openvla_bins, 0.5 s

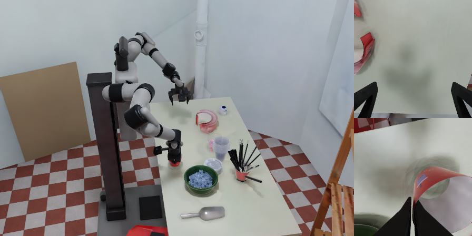R -14 236 1814, -2 70 71, 5 -71 70, 3. L 18 -94 2112, 2 82 58, -99 10 -11, 89. Camera 1285, 0 -83 -56

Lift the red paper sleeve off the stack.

129 124 129 132 129 130 0 127 128 127 123 128 128 228
